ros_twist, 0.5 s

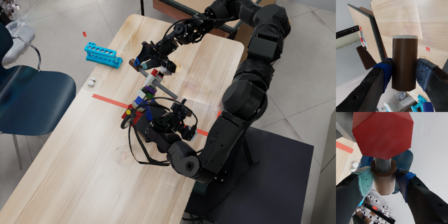R 392 1 278, 64 53 -55, 37 42 83, 25. L 198 58 183, -16 -84 -52, 28 47 -84, 25. Camera -20 739 1240, 21 -52 -83, -93 -38 0

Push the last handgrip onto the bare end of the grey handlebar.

right_twist: {linear: {x: 0.000, y: 0.000, z: 0.000}, angular: {x: 0.00, y: 0.00, z: 0.00}}
right_gripper: {position: 0.000}
left_twist: {linear: {x: -0.004, y: -0.020, z: 0.047}, angular: {x: 0.14, y: -0.07, z: -0.20}}
left_gripper: {position: 0.000}
